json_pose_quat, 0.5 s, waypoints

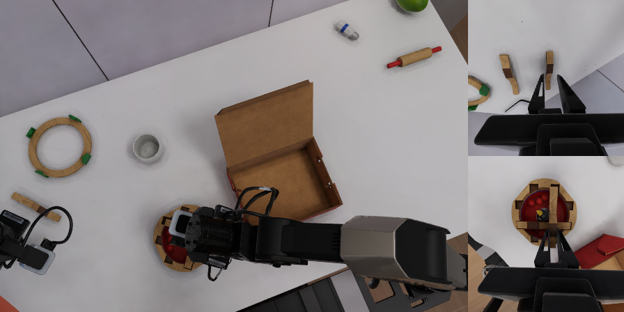R 241 87 57, 30 39 -87, 80 -60 1, 13. L 345 441 53, -6 19 -98, -71 68 17, 24. Camera 171 51 843, 24 -9 -97, -36 -93 0
{"right": {"position": [0.241, 0.087, 0.057], "rotation": [0.111, -0.864, -0.434, -0.232], "gripper": 0.013}, "left": {"position": [0.345, 0.441, 0.053], "rotation": [0.011, -0.387, 0.917, 0.097], "gripper": 0.024}}

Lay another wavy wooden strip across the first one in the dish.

{"right": {"position": [0.241, 0.085, 0.047], "rotation": [0.120, -0.866, -0.426, -0.232], "gripper": 0.000}, "left": {"position": [0.345, 0.442, 0.053], "rotation": [0.011, -0.388, 0.916, 0.098]}}
